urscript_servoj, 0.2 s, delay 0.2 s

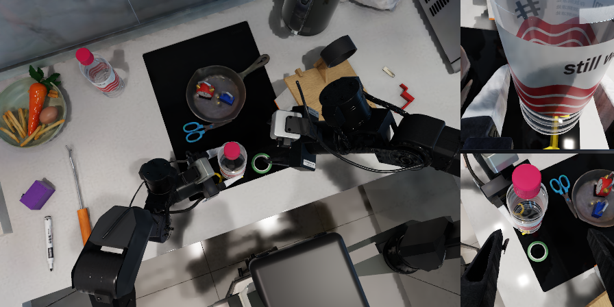R joints 34 85 -73 23 12 -26, 316 -98 276, 36 65 -67, 88 -48 0, 65. L joints -31 125 -45 -65 -48 26, 329 -19 103, 9 -97 -24, -99 -10 3, 61. Camera 230 24 906, 15 -6 -99, -38 -93 0
servoj([0.5933, 1.4772, -1.2692, 0.4074, 0.2166, -0.4596]) # right
rq_move(91) # right
servoj([-0.5430, 2.1837, -0.7880, -1.1258, -0.8366, 0.4619]) # left
rq_move(101) # left

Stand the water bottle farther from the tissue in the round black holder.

servoj([0.6279, 1.5895, -1.4145, 0.4749, 0.2681, -0.5319]) # right
rq_move(110) # right
servoj([-0.5431, 2.1774, -0.7865, -1.1341, -0.8370, 0.4696]) # left
rq_move(203) # left
